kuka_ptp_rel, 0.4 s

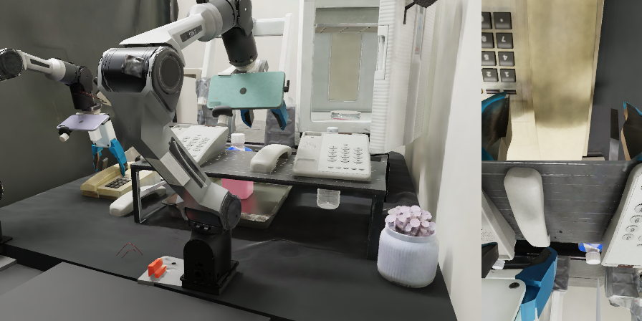R joints -9 49 -63 3 70 -51, 268 -313 259, 65 -6 -76, 7 100 -2, 66. L joints 2 102 -86 1 68 -43, 433 218 58, 17 -4 -99, 14 99 -1, 77. Camera -609 -487 380, 94 25 -23, 26 -97 1

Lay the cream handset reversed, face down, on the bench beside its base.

R: GRIP(65.8)
L: PTP_REL {A1 -0.17, A2 -0.17, A3 0.10, A4 -0.27, A5 0.00, A6 -0.06}
L: GRIP(50.7)
